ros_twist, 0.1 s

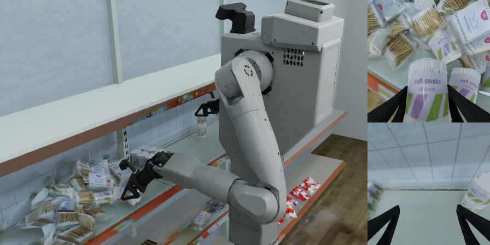R 486 -320 185, 84 17 -52, 8 -98 -19, 88. L 364 397 78, 64 32 -70, 46 -89 1, 58. Camera -678 1473 913, 54 -77 -34, -81 -58 0

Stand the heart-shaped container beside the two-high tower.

right_twist: {linear: {x: -0.040, y: 0.202, z: 0.020}, angular: {x: 0.44, y: 0.25, z: 0.51}}
right_gripper: {position: 0.090}
left_twist: {linear: {x: 0.044, y: -0.260, z: 0.136}, angular: {x: -0.22, y: -0.57, z: -0.86}}
left_gripper: {position: 0.053}
